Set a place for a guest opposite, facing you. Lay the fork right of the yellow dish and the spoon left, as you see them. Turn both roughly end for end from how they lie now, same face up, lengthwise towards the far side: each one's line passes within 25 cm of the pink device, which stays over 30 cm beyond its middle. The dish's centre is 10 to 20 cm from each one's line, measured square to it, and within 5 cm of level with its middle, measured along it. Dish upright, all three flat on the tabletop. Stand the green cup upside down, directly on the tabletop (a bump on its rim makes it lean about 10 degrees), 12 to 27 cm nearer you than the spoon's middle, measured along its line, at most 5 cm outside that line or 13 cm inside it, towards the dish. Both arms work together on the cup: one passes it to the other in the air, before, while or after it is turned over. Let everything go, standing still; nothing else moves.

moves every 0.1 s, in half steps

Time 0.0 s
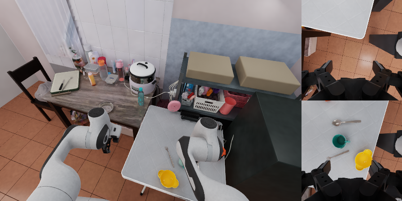C546 R563704341502600504490504401085e552623220 L440705353502600503491503400085e428623233

R504516509500500500460 L514508502499498498500
R505534518500500500460 L527514506500496494500
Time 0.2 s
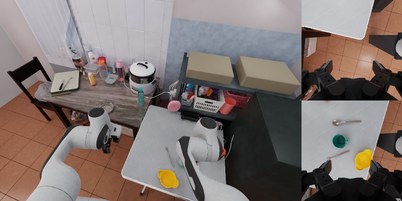C546 R563705342502600504490504401077e552623222 L442706353503600502492503400085e428623234

R512574539498502501461 L552528513495480476500
R519598551496502501469 L565534514489466459500
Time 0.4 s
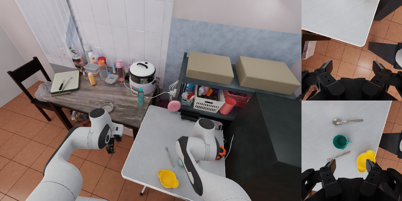C546 R565714346502600502490503401059e553620229 L448709354513599501502500400085e427622237

R523620565493502502478 L572540517480460446500
R524622569493502502487 L578538518475456441500
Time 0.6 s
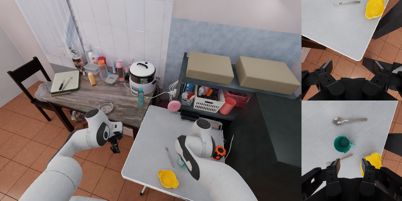C546 R566723350501600500489501401046e554616239 L453712355528596498513494401085e426620241

R523624571495504503500 L584538520468454439500
R523622571495504503500 L579538521465456440500
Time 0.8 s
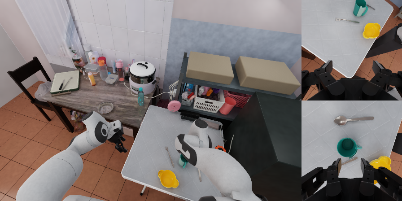C546 R569740359500600498487498401042e556615261 L464717357554584493529473408085e424617252

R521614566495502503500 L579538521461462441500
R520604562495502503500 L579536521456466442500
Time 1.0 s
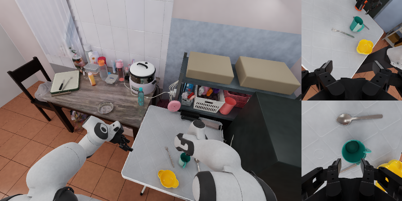C546 R571750364500600496487496401042e558616273 L470720358568573491534458416085e424615259

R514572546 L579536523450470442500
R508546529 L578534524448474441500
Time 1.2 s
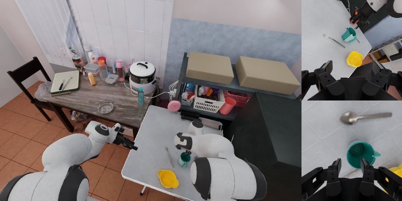C546 R572760370499600495486494401042e560620286 L480724360586549487529431434085e427615277

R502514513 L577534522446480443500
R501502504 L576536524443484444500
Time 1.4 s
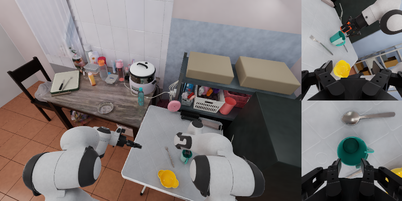C546 R573761370499600495486495401042e560620287 L488728362595527485517414453085e432619294

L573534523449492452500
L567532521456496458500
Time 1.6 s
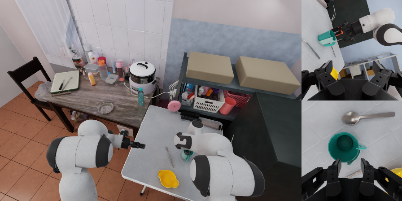C546 R573761371499600495486495401042e560620287 L496732363599507485503405470085e437625309

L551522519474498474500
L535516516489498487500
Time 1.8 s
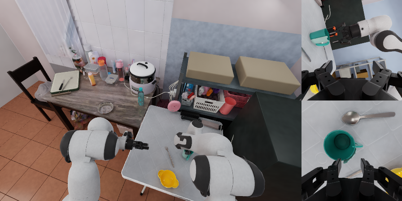C546 R573761371499600495486495401042e560620287 L501734365599498485495403477085e440630317

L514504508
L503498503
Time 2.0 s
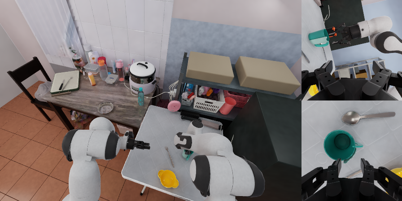C546 R573761371499600495486495401042e560620287 L502734365599497485494403478085e441631318

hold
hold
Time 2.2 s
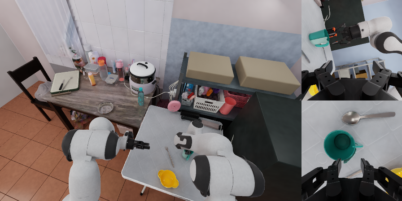C546 R573761371499600495486495401042e560620287 L502734365599497485494403478085e440631318

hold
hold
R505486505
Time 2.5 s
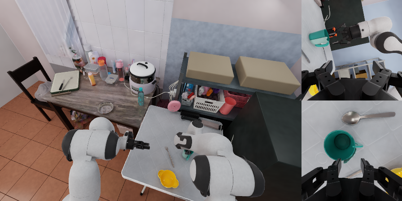C546 R573760371499600495486495401042e560620287 L502734365599497485494403478085e440631318

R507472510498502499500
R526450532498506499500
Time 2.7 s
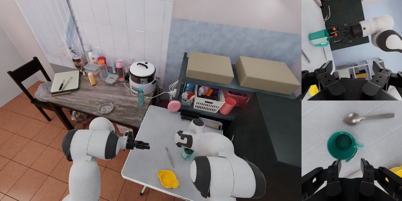C546 R574757373499600495485495401042e560620286 L502735365599497485494403478085e440631319

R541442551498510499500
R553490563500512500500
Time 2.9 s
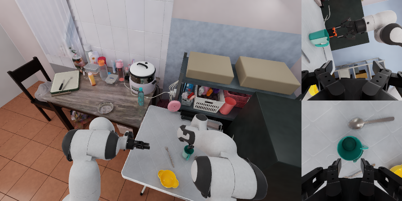C546 R579751378499600495481495402042e561621287 L502735365599497485494403478085e440631319

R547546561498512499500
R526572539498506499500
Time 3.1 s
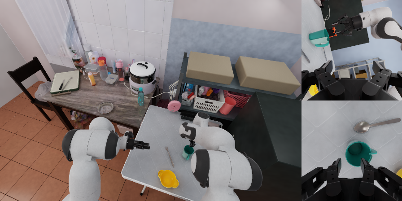C546 R583757384498600494477494403042e563624294 L502735365599497485494403478085e440631319

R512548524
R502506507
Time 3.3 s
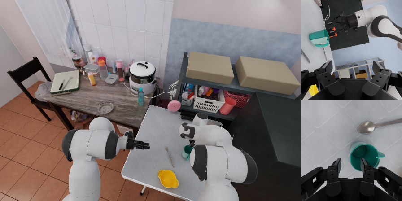C546 R584761385498600494477494403042e563626299 L502735365599497485494403478085e440631319

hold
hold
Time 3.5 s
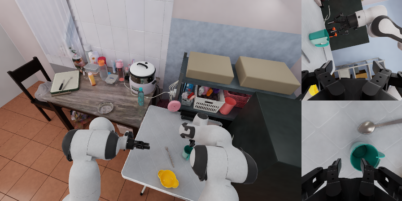C546 R584761386498600494477494403042e563626298 L502735365599497485494403478085e440631319

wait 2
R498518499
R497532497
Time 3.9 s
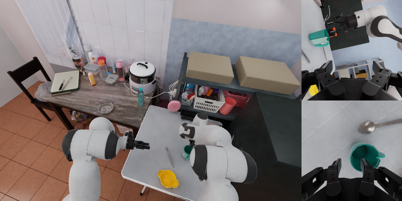C546 R584763385498600494477494403042e564627299 L502735365599497485494403478085e440631319

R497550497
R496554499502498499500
